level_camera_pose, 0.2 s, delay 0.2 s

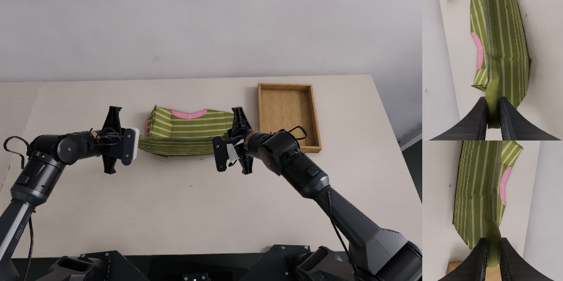R 42 622 330, -35 77 54, -16 -62 77, 12. L -221 618 329, 34 78 53, -16 60 -78, 12. Camera 887, -1 89 46, 100 1 0
R511656333465577554484438577012 L445655332534578553484560422012

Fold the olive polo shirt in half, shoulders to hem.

R510671322469581549484445582000 L445669322529582549484554418000
